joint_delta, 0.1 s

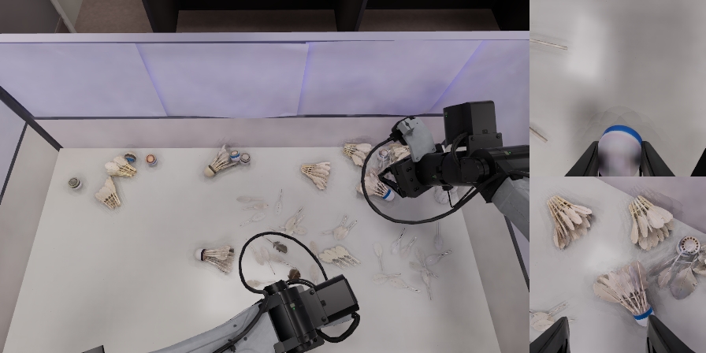R joints 5 107 89 -46 -18 -20, 442 -276 145, 39 34 -86, 52 -85 -11, 48. L joints -69 131 108 -58 3 2, 168 -81 41, 1 -17 -99, -95 -32 5, 25. Camera 142 -10 763, 43 -1 -90, -1 -100 0

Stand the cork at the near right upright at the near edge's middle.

R502530529468628417501 L498546519471504487494
